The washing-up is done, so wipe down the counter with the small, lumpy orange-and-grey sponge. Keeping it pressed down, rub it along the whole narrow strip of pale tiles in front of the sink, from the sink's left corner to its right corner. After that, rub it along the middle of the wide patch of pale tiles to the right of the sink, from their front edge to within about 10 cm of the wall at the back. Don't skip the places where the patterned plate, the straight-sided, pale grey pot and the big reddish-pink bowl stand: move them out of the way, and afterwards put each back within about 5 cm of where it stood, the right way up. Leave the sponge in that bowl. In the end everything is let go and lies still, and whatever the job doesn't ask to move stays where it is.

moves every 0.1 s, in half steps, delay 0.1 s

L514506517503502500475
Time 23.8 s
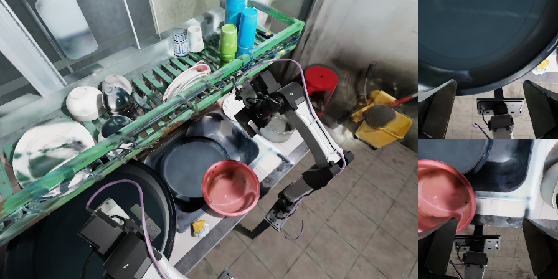C558 R540667378468589533569498572087 L445668274463587533568501573087

L529512533507504502475
L547520552513506502485
L557514559518506505500
L555506564522504509500
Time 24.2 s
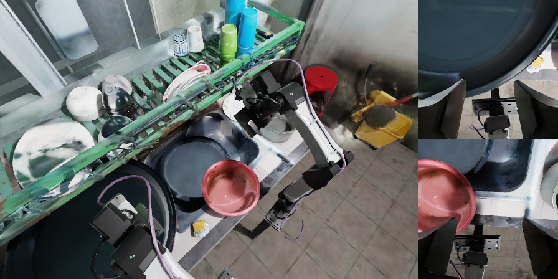C558 R540667378468589533569498572087 L450673280468588535572498570062

L533496546520498509500
L531502547520496509500
L534506553521498508500
L551514562522502506500
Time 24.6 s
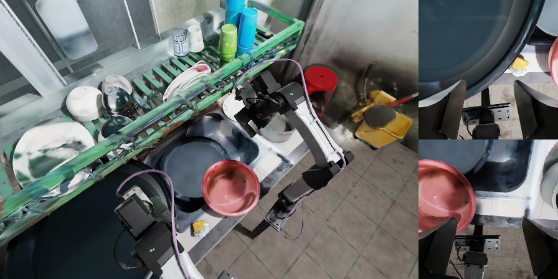C558 R540667378468589533569498572087 L458676288468585543574495566062

L536502549520500506500
L533502549522496506500
L537506553524496508500
L552516558525500506500
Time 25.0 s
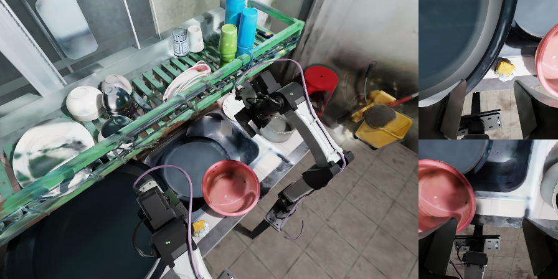C558 R540667378468589533569498572087 L467680296470582549577491563062

L537504548522498506500
L530504549525496506500
L533508552525496506500
L548520556527498505500
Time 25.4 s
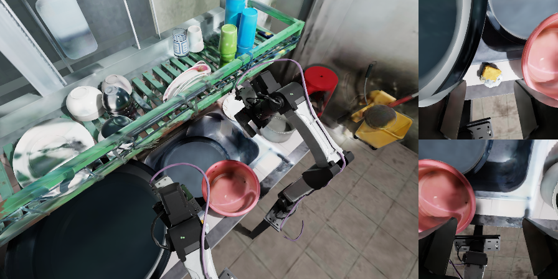C558 R540667378468589533569498572087 L475685303472578555580487559062

L534506548524496505500
L529508547525494503500
L528512550527494505500
L541528555525496503500
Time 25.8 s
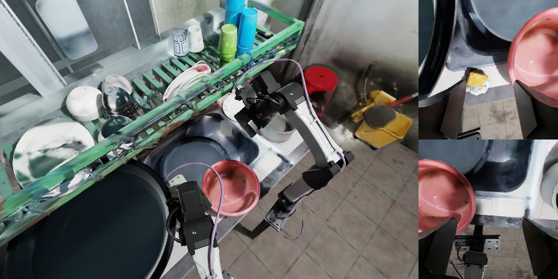C558 R540667378468589533569498572087 L483691309473575560581484556062

L529516545523496503500
L523514547523494503500
L523520550523492503500
L530532549520494503500
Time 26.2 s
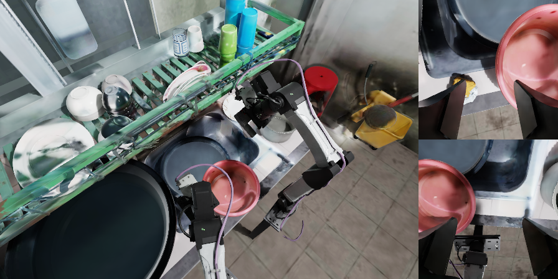C558 R540667378468589533569498572087 L490698314474572564582482554062

L522528543518494502500
L512524541516494502500
L507518540516494502500
L509516536516494502500
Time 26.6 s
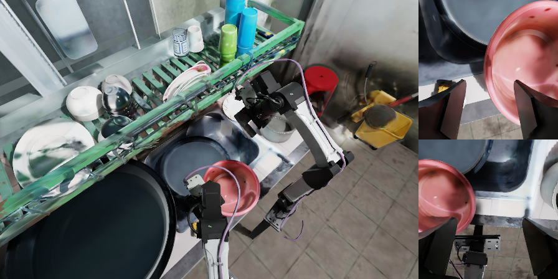C558 R540667378468589533569498572087 L495705319474569567583480552062

L508514528513494502500
L505510526513494502500
L502504523510494502500
L501508518508496500500
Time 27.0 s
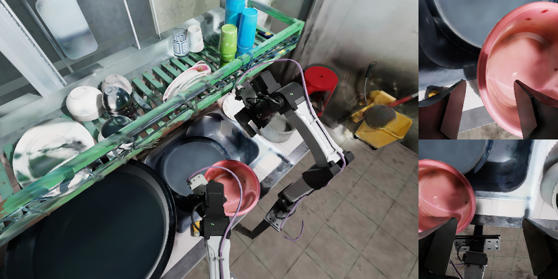C558 R540667378468589533569498572087 L496708321474567569583479552062

L500510517507496502500
L500514514507496502500
L500512514506496500500
L498506513506496500500
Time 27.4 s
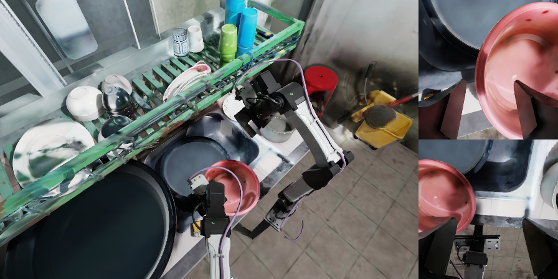C558 R540667378468589533569498572087 L497711322473567570583479552062

L498498513507496502500
L498498510507496502500
L498498507506496500500
L498498507
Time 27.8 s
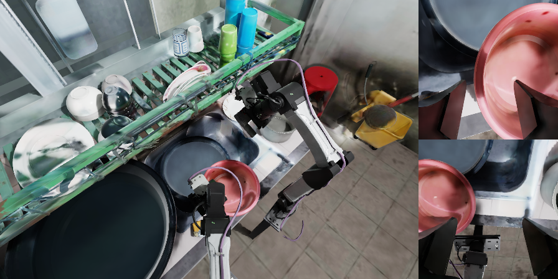C558 R540667378468589533569498572087 L497711323473566570582478552062

L498498507
L498498507
L498498507
L498498507
L498498507
L498498504
hold
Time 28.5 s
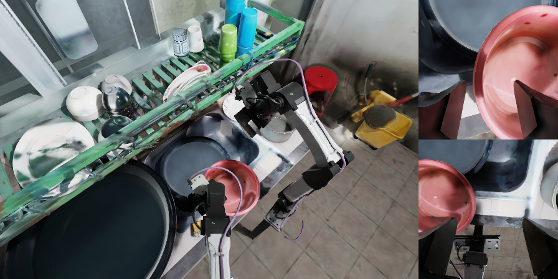C558 R540667378468589533569498572087 L497711324473565571582477553062

hold
hold
L497512506
L496522510
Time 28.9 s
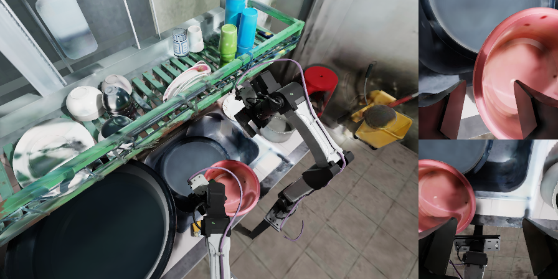C558 R540667378468589533569498572087 L497711324472565571582477553062

L493544515
L490554518
L490554518
L490546518
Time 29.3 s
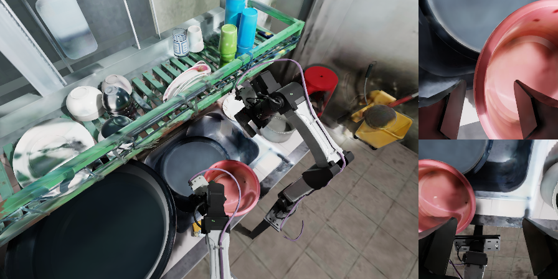C558 R540667378468589533569498572087 L497719325472567569582478554062

L490534518507502502500
L491528517507502502500
L493518515506504500500
L493514513504504502500
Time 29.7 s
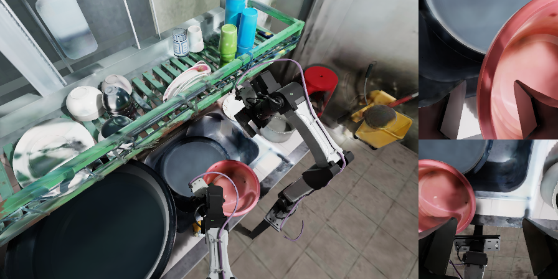C558 R540667378468589533569498572087 L496727326472566569581478554062

L493512510
L496516507
L496518504
L497504508
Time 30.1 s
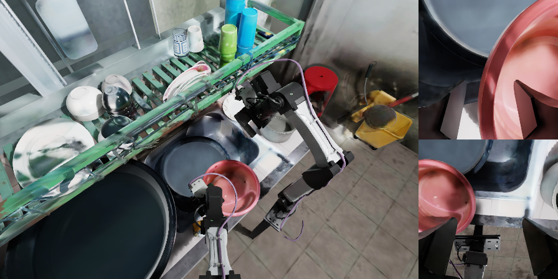C558 R540667378468589533569498572087 L495730327471565570581478554062

L497492508
L498494504
L498494504
L498494504
L498494504
L498494504
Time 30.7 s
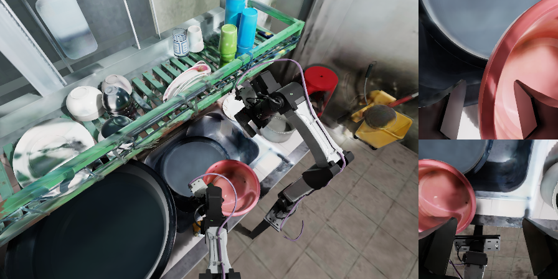C558 R540667378468589533569498572087 L495730328471564571581477554062

L500494506
L501496504
L503498503
hold
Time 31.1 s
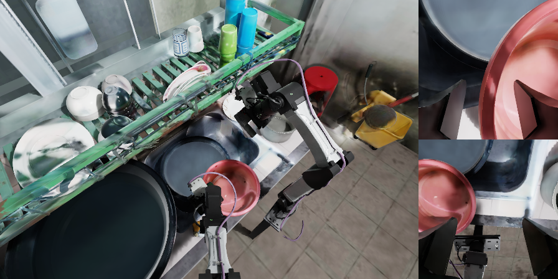C558 R540667378468589533569498572087 L494729328471564571582478553062

hold
L501500501500500497460
L501498501501500499460
L501498501501500499460
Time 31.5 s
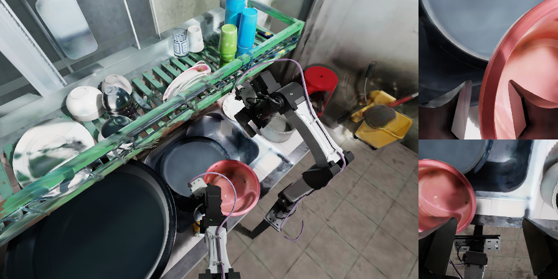C558 R540667378468589533569498572087 L494729328471565571582478553036

L501498501501500499477
L501496501501500499482
L501496501501500499482
L501484501501500499482
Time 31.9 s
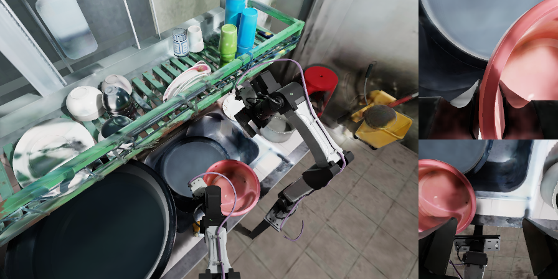C558 R540667378468589533569498572087 L495729328472565571582478553020

L501472501
L500448506
L500424508507500499490
L500406511513500499490
L500396514518498499490
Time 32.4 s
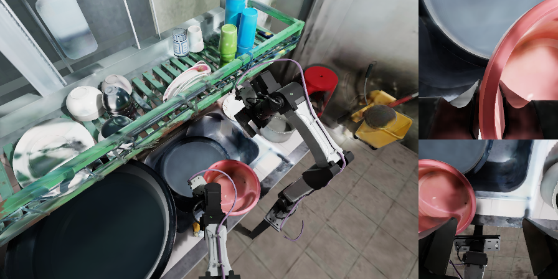C558 R540667378468589533569498572087 L494726328472567569582480553020

L501422513514498498490
L501452504509498497490
L503478497503498497490
L503484494
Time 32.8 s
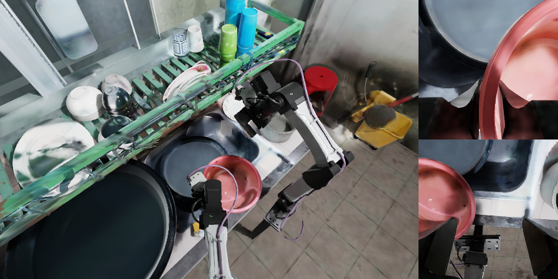C558 R540667378468589533569498572087 L494719328472566570583480553019

L503478503507498499490
L501474507511500497490
L503472509511500497490
L504472510511500497490
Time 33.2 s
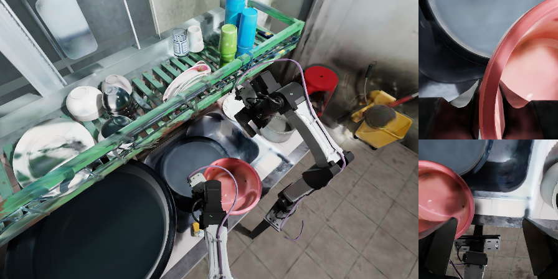C558 R540667378468589533569498572087 L494720327472568568583481553019

L503472509511498497490
L504472510511498497490
L503470511511498497490
L503470511513498496490
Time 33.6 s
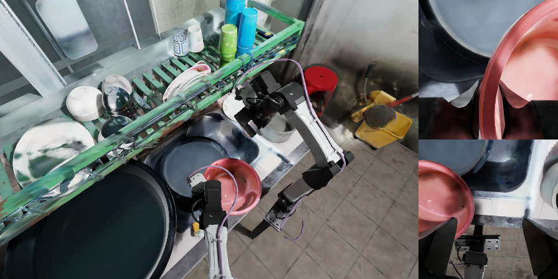C558 R540667378468589533569498572087 L494720327472568567583482553019

L504468513514498498490
L502468514514498498490
L502468514514498498490
L502468514514498498490
L502468514514498498490
L494448506514500498490
L484430498514500498490
L473404489514500498490
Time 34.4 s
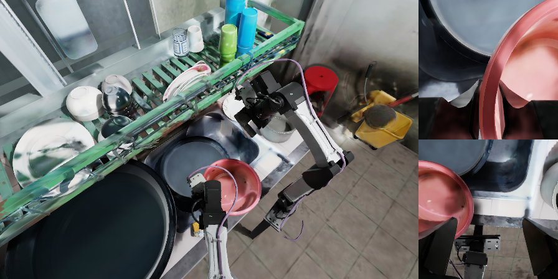C558 R540667378468589533569498572087 L493720326471569566582482554019

L471384489517502498490
L471380484516504496490
L486412486511504497490
L488422478507506496490
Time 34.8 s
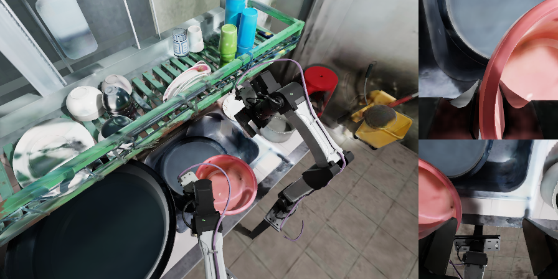C558 R540667378468589533569498572087 L486707323470566568581481555019

L485424473507506496490
L475406468507506496490
L482412478511504497490
L485410478513506499490
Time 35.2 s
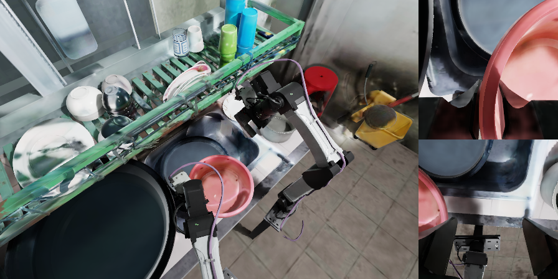C558 R540667378468589533569498572087 L481699319470568567581481555019

L484418471510506496490
L473412463509504497490
L482420473511504497490
L485422470513504499490
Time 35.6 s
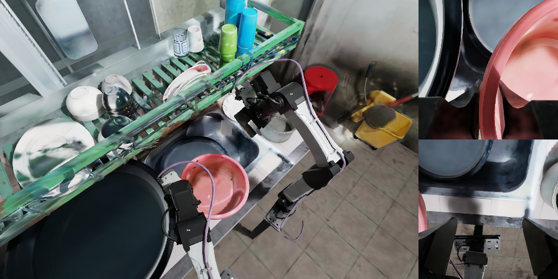C558 R540667378468589533569498572087 L475689315469568567580481556019

L481426463510504499490
L469418455510502499490
L480426467511502500490
R493504493501498501500 L481438466510502499490
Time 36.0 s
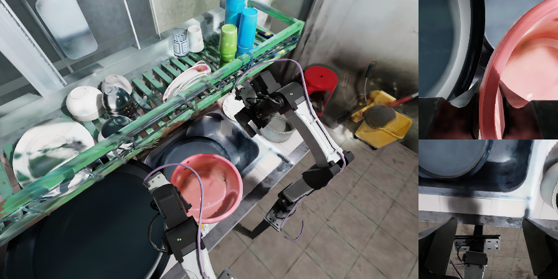C558 R540667378468589533569498572087 L467680309467567566579481559019

R486510486501494501500 L477452458509502497490
R481514480503492503500 L465448448509498497490
R481502480506492506500 L474454464510500499490
R470502468508490512500 L477462467510502499490
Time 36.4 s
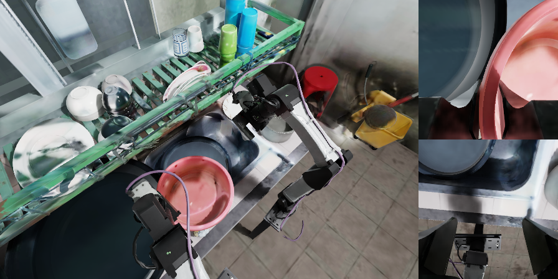C558 R538671376469590530567499574087 L459675300464567564575480563019

R457506458511486514500 L471472464509502497490
R448516445510480516500 L459472454509498497490
R458506465510486516500 L471474472508500500490
R457506469511488517500 L474478475510502499490
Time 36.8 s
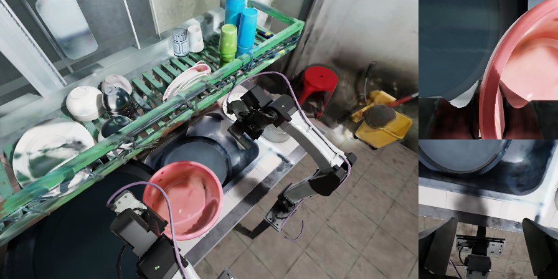C558 R533675369464589527560500580087 L451672292460567562571480567019

R450510465511486517500 L471480472509502497490
R442518448509480519500 L454480458509498497490
R453508462508486517500 L467480471508500500490
R454506466509488519500 L472482474508504500490
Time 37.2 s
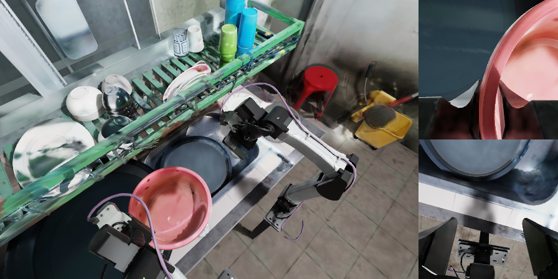C558 R526680361458587524552501586087 L442671284457567560567480571019

R450508462509486521500 L470484471510504499490
R443518449509482521500 L454482461511500500490
R453508462508486520500 L465486472508500500490
R451506463508488520500 L468488475508502500490
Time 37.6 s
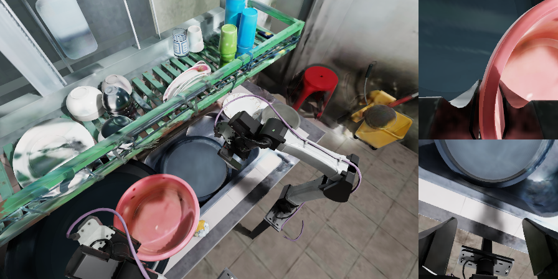C558 R520686354452585521543502590087 L434671276454567558563480575019

R449508461508486523500 L465486472510502502490
R445516445508482523500 L454486461511500500490
R456506462505488520500 L467488474510500502490
R453504462505488523500 L474488484508504500490
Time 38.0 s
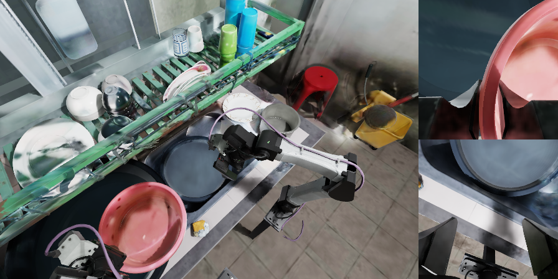C558 R514692346447583516534503594087 L425672267451567555560480578019

R449508458506486524500 L478486488510504502490
R446520441506480524500 L469484482511502500490
R445520434505480526500 L474488481510500499490
R442516436505482528500 L483488491510502499490
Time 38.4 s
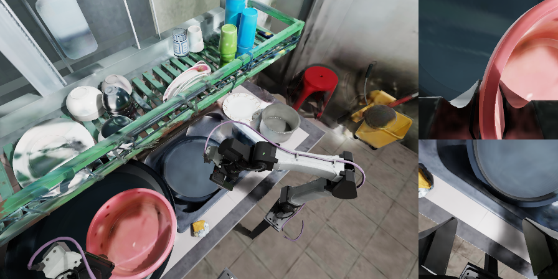C558 R509698337442581511524504597087 L419672262449567554558480579019

R442512436504482530500 L493488498510504499490
R442512436502482531500 L501486507511506500490
R441510435502482531500 L505486511511506500490
R441512432502482531500 L510486516510506499490
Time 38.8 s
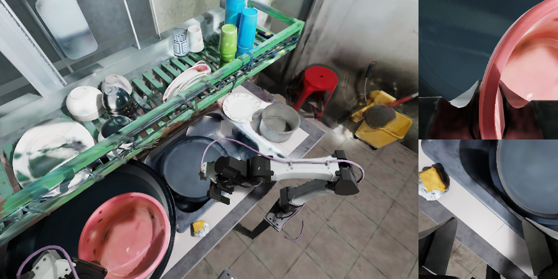C558 R503706326436577504512504599087 L415672259448567553557481580019

R441512429501480530500 L511486517510506499490
R442516428501480527500 L510488516510504499490
R444520426502480526500 L510488516510504499490
R447518424502480526500 L510488516510504499490
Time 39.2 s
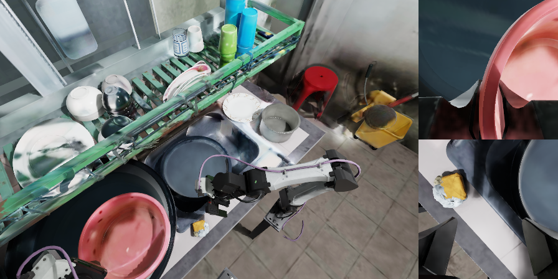C558 R498711315430572496499504600087 L415672259448567553557481580019

R449516427499482525500 L510488516510504499490
R454510434499484525500 L510488516510504499490
R459500448499488523500 L510488516510504499490
R463498458500490520500 L510488516510504499490
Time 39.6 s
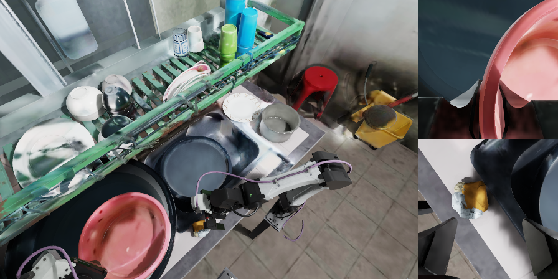C558 R493718304427568489487503599087 L416672259449567554558480579019

R467498465498492518500 L508490512507502499490
R474502470500494517500 L505492509
R479504473500494514500 L506492506
R479498475500494514500 L506494506
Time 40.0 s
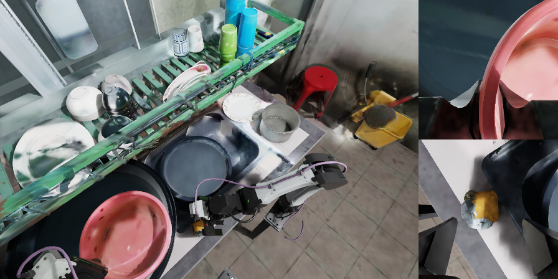C558 R491720299425565486483502599087 L416672260450565556559478578019

R479494478498496513500 L504494504
R483498483500496511500 L504494504
R486504486501498510500 L504494504
R488508487500498508500 L504494504
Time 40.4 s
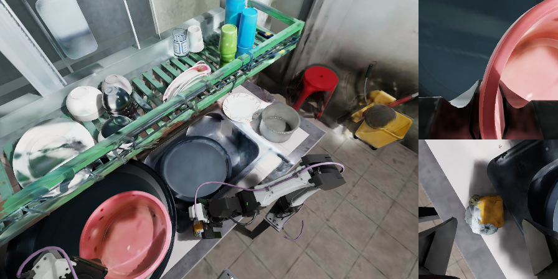C558 R489721297424563484481502598087 L416672260450565557559478578019

R489504488500498508500 L504494504
R489496491500498508500 L504494504
R489490491500498508500 L504494504
R489490491500498508500 L504494502
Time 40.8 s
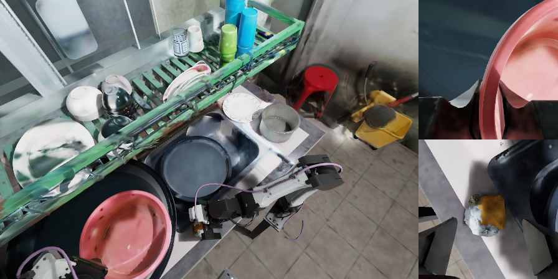C558 R489723296424563484481502598087 L416671261450565557559477578019

R489490491500498508500 L503496500
R489490491500498508500 L503496500
R492492491500498508500 L503496500
R492492491501498507500 L503496500
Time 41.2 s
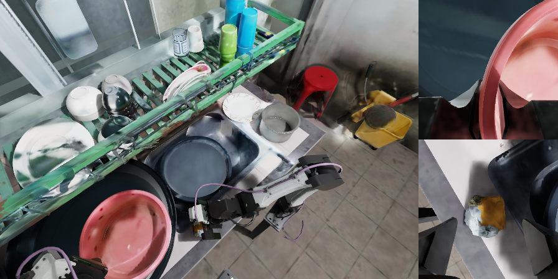C558 R489723296423562484481502598087 L416671261450565557558477578019

R492492491501498507500 L501496499
R492492491500498506500 L503496500
R492492491500498506500 L503496500
R492492491500498506500 L503496500
R492492491500498506500 L503496500
R492492491500498506500 L503496500
R492492491500498506500 L503496500
R492492494500498506500 L501496499
R493492496500500506500 L503496500
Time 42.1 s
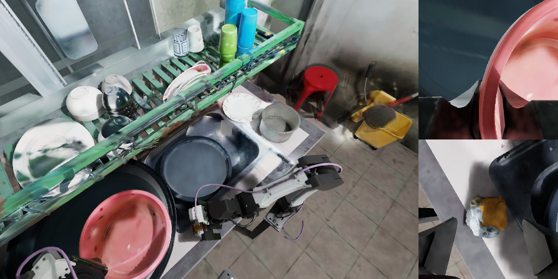C558 R489723296423562484481502598087 L416671261450565557558477578019

R493494498 L503496500
R496496498 L503496500
R496496498
R497498500
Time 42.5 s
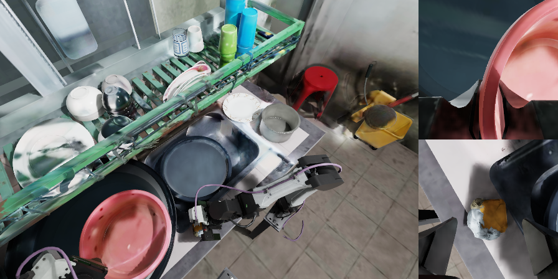C558 R488722295422561484481502598087 L416671261450565557558477578019

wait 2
R496510496
R493520493
R496536493
R497542494
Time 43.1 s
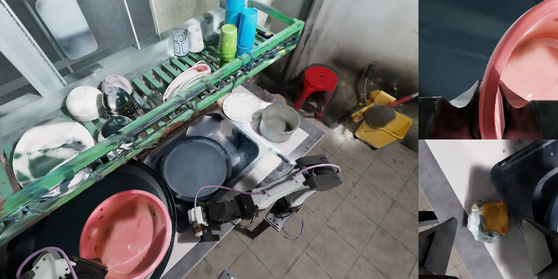C558 R488724295422561484480501598087 L416671261450565557558476578019

R497528497
R494520497
R493514498497500506500
R496518498
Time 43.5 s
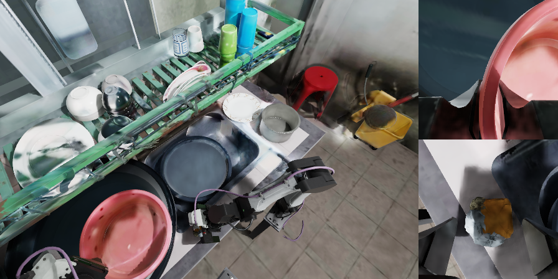C558 R488730294423561484480501598087 L417671261450565557558477578019

R499516499
R499512499
R497512500
R500516500
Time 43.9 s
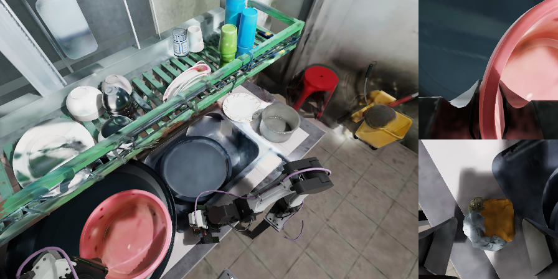C558 R487732294422561484480501598087 L417671261450565557558477578019

R500518500
R499508499
hold
hold
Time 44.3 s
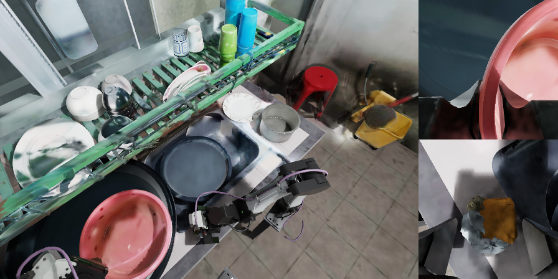C558 R487735294422561484480501598087 L417671261450565557558477578019

hold
hold
hold
hold
